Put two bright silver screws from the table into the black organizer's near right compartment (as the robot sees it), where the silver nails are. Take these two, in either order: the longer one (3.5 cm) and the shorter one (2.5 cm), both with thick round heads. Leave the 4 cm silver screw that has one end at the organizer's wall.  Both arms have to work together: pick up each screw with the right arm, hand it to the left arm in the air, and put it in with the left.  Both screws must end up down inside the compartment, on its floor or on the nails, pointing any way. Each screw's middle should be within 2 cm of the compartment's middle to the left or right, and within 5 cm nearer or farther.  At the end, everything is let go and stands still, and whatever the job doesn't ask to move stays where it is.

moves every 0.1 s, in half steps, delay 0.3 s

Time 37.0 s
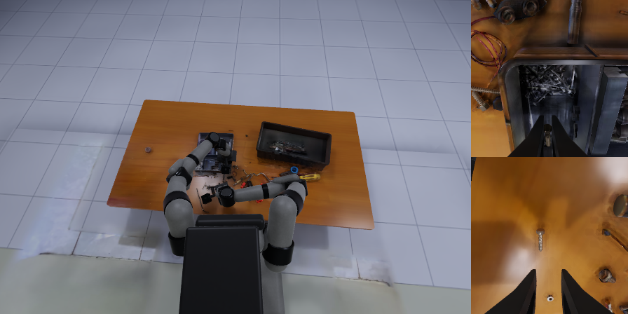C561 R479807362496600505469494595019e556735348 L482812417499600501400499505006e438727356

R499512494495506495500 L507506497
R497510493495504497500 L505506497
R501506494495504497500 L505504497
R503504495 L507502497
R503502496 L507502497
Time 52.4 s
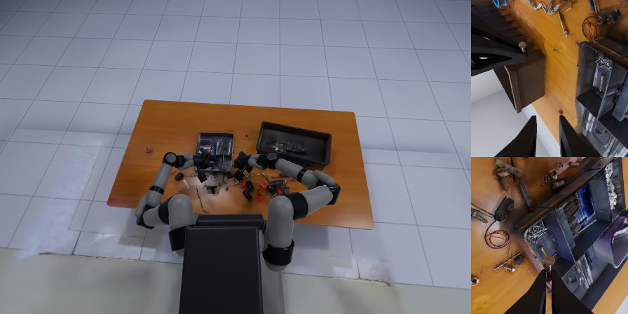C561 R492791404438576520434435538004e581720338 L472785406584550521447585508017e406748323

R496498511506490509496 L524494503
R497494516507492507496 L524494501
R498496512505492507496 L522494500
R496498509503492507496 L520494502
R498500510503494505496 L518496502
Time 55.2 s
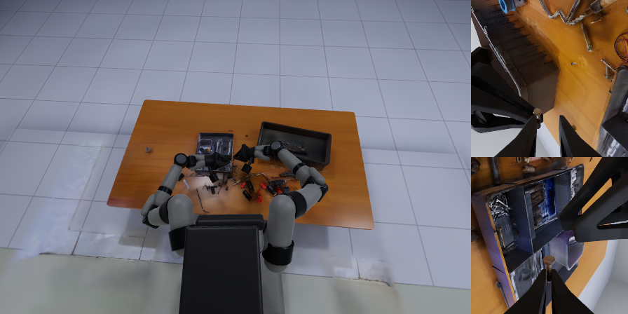C561 R491787413420559512441420509004e573727344 L486786406584550521448585508017e410751324

hold
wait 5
L509504504
L517506507
L515504507
L509508506
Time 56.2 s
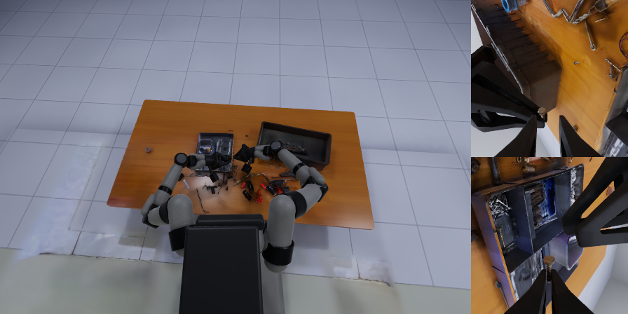C561 R491787413420559512441420509004e573727344 L487785406585549521449586508017e410751325

L507510505
L509510504
L505508505
L503508505
L505510505
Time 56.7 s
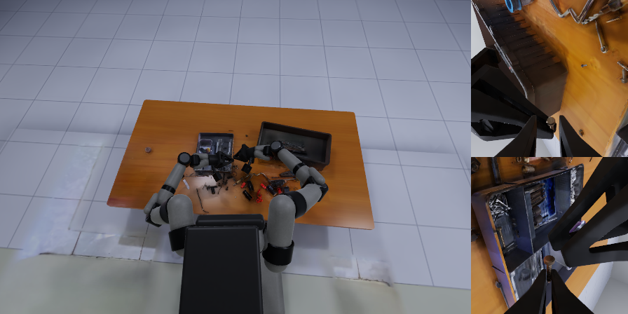C561 R491787413420559512441420509004e573727344 L491785407586548520450586508017e413752326

L507512504
L505510503
L502506502
L498504502
L498504502
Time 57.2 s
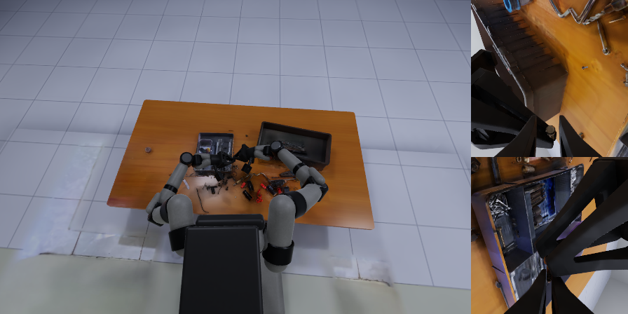C561 R491787413420559512441420509004e573727344 L493786408585548520450586508017e414753327

L498504502
L498504502
L498504502
L498504502
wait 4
L498500500500500500483
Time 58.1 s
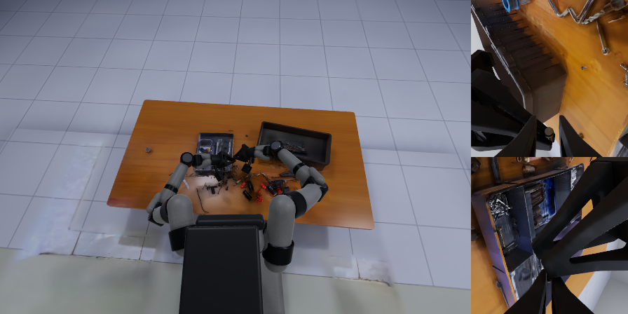C561 R491787413421559512441420509004e573727344 L493787408585548521449586508017e415753327

L500500500500500500483
L500500500500500500492
L500498498500500498494
L500498498500500498494
L500500500500500500494
hold
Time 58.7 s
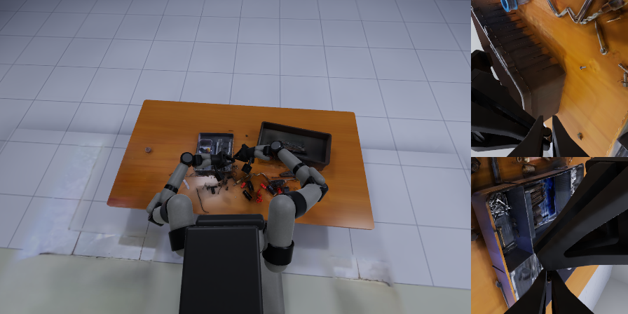C561 R491787413420559512441420509004e573727344 L493787408585549521449586508006e415753327

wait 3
R500500500500500500514
R500500500500500500513
R502498500500500500511
R504496501
R511494498 L493508503497500516494
R517490497 L488518508494502531494
R521488498 L483516513494504540494
R520486500501500496500 L476520516494504542494
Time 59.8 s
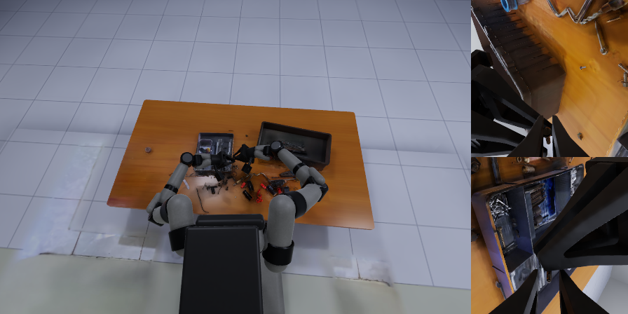C561 R491787413420559512441420509015e573727344 L493788408584550520447585508006e415752328

R520486502500500492500 L479518512492504539494
R522486502500500490500 L480518510492504539494
R524492501499498485500 L486514509492506539494
R525496499499498484500 L488514510492506539494
R524494503500498482500 L487512512493506537494
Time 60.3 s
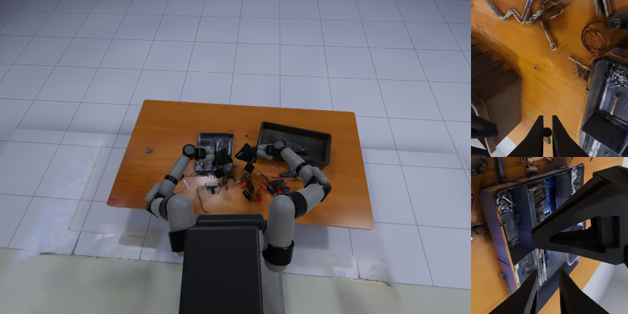C561 R495784413422561512440421510016e575724344 L488794411562577515422563504006e415744336

R528496504500500482500 L487512512493506537494
R526494503500498482500 L487514512492506539494
R528494502498498481500 L490512510494506540494
R526494503498500481500 L492512509493506535494
R525496505499500484500 L494510509494506531494
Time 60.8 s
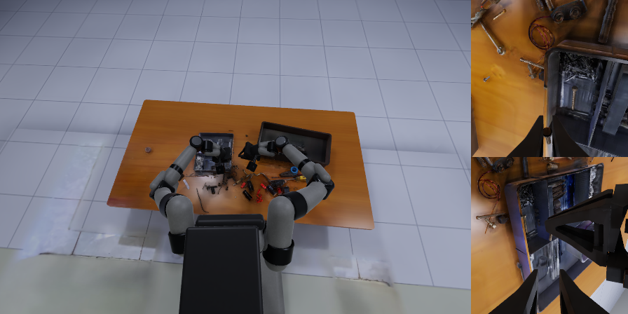C561 R500784413430571510430430510016e576719344 L484800414532594507405532502006e421735345

R524498505500500488500 L497506505496504522494
R520498504498500489500 L502506502497504514494
R520500502498500487500 L498512502498504512494
R520498504498500487500 L494518499498504512494
R514496503500500492500 L498512498498504508494
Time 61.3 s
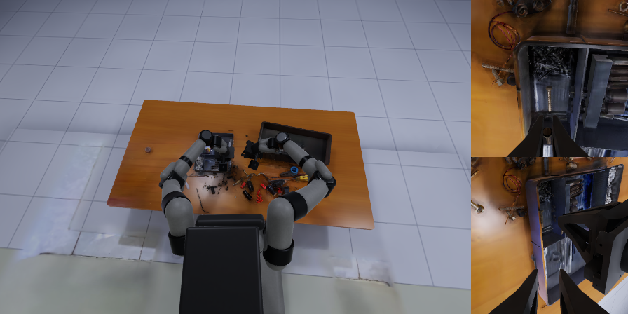C561 R503783413439579508422438509016e576715345 L482803416507600501400507504006e431730352

R514498503500500492500 L500508498
R514500501500500492500 L498510498
R512500500500500492500 L496512497
R512498502500500492500 L501512494
R512498502499502494500 L503512496
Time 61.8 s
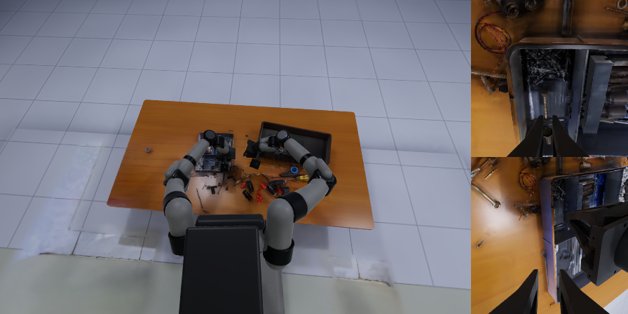C561 R506782413445583507418444509016e576712345 L481806417500600501400500505006e435730354

R514498503499502494500 L505514495
R512500502 L504510493
R512500502499500494500 L505510493
R514500503499500494500 L505510495e505498503
R514498503499500494500 L503514495
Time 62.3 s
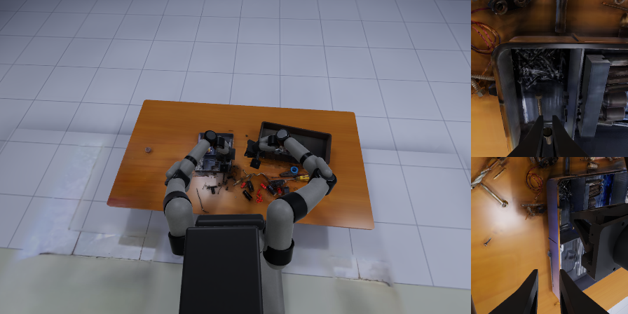C561 R507782413448585506415448509016e576711345 L480808417498600501400498505006e436730354

R512498502499500494500 L501512494
R514500503500500492500 L504508499
R512500500500500492500 L507510497
R512498500499500494500 L505510497
R510498502 L503508496
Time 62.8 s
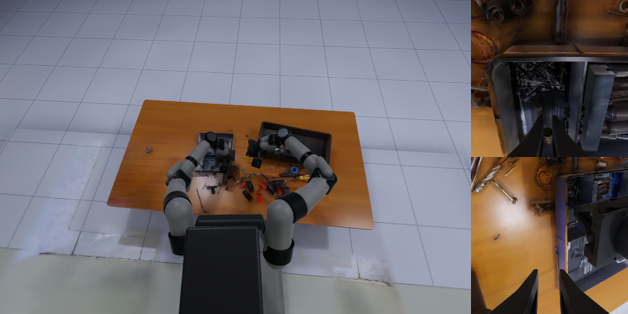C561 R510782413452587506413451509016e576710345 L480811417499600501400499506006e437730354

R508500502 L503506495
R506500501 L503504495
R506500501 L505504495
R506500501 L505504495
R506500501 L503504495
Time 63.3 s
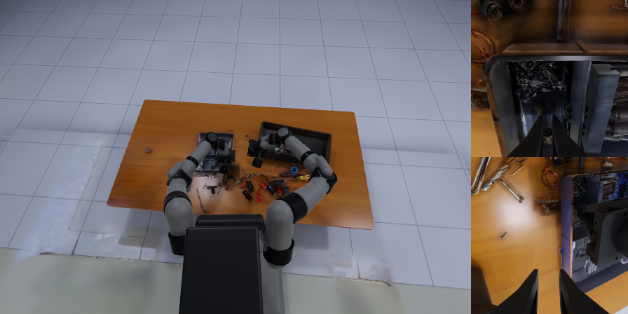C561 R511782413454588505412453509016e576709345 L480812417499600501400499506006e437731354

R506500501 L503504496
R504500501 L503504496
L503502495
L503502495
L501504494
L501504494
L501504494
L501504494
L501504494
L503504495
L503504495
L503502495
L503502495
L503502495
L503502495
L501504494
L501504496
L501504494
L503502495
L503502495
L501504494496500497514
L501502494496500497507
L503498495498500498505
L503494496
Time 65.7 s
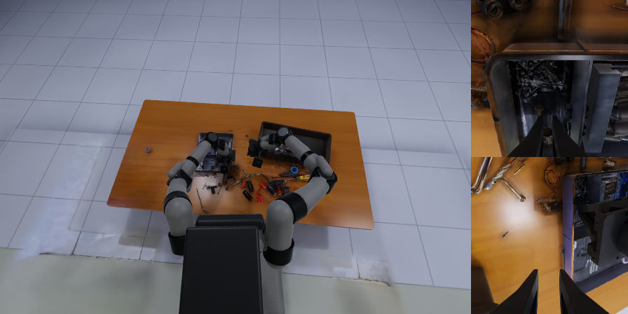C561 R511782413454589505412454509016e575709345 L480812417499600501400499506007e438731354

L502472498
L495456497
L491436504
L490426508
L491422504
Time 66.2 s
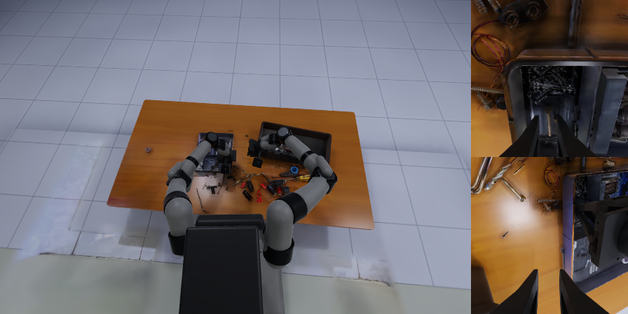C561 R511782413454589505412454509016e575709345 L482810416501600499400501506013e437730354

L489420502
L489450504
L489480506
L492502498
L495504497
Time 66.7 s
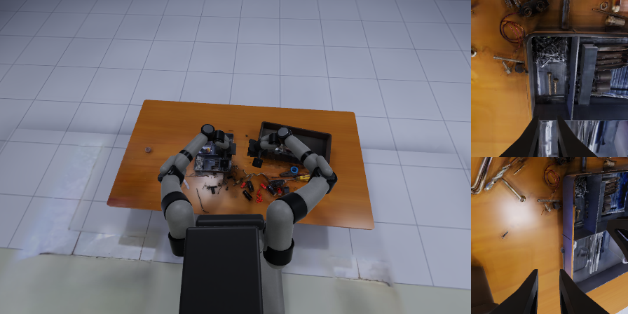C561 R511782413454589505412454509016e575709345 L482792417501600500400501506013e431721355

L493504496
L493504496
L493504496
L493506496
L493504496
L497504495
L496504497
L498504498
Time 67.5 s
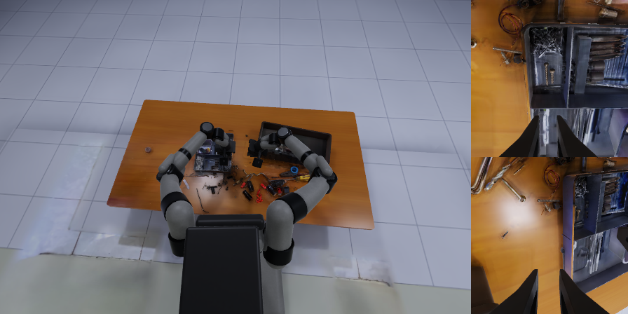C561 R511782413454589505412454509016e575709345 L481790417500600501400500505013e431719355

L498504498
L501504496
L501502496
hold
hold
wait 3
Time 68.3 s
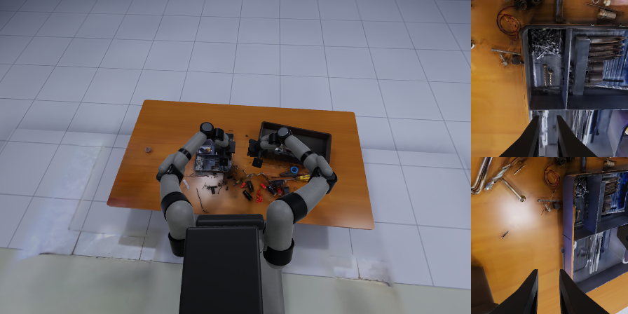C561 R511782413454589505412454509016e575709345 L481790417500600501400500505013e431719355

hold
hold
hold
hold
hold
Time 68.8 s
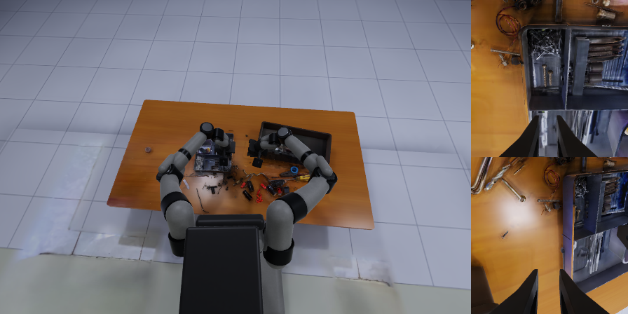C561 R511782413454589505412454509016e575709345 L481790417500600501400500505013e431720355

hold
hold
hold
hold
hold
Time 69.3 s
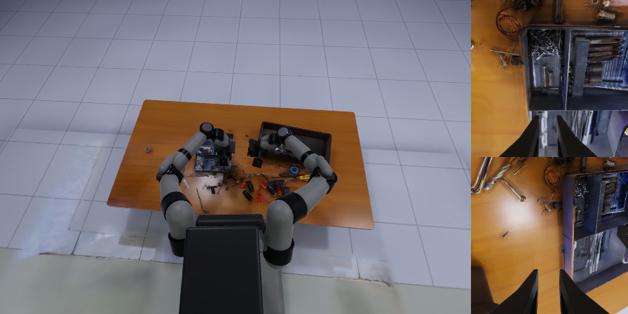C561 R511782413454589505412454509016e575709345 L481790417500600500400500505013e430720355

done
